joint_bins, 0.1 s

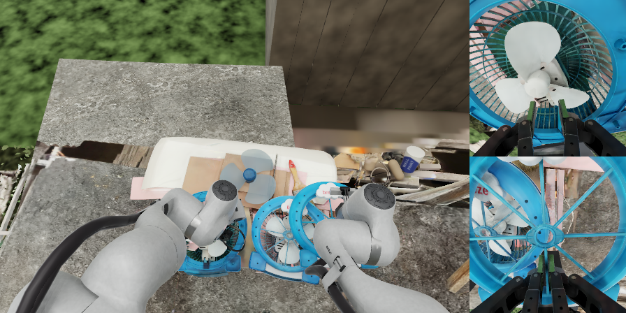R joints -7 -30 9 -161 6 131 -4, 347 -274 242, 0 0 -100, 4 -100 0, 5. L joints -19 -3 -6 -151 10 138 -8, 352 138 146, -10 18 -98, -40 -91 -13, 33. Camera 76 32 1209, 49 3 -87, 6 -100 0

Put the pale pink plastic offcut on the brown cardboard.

128 128 128 128 128 128 128 1 128 129 127 129 131 123 121 98
